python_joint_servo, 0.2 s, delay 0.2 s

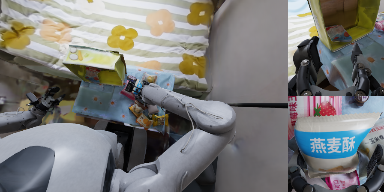R joints 9 -49 -49 -103 -27 3 24, 373 -155 56, 24 29 -93, 96 -22 18, 120. L joints 84 -17 -10 -84 35 4 80, 239 350 147, 84 -54 1, -54 -84 1, 55. Camera 215 -202 868, 14 3 -99, 19 -98 0
right.servo_j([0.153, -0.861, -0.857, -1.798, -0.473, 0.050, 0.419])
right.gripper.move(0.120)
left.servo_j([1.464, -0.300, -0.177, -1.463, 0.615, 0.077, 1.398])
left.gripper.move(0.055)

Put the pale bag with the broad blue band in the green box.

right.servo_j([0.122, -0.886, -0.851, -1.763, -0.471, 0.054, 0.406])
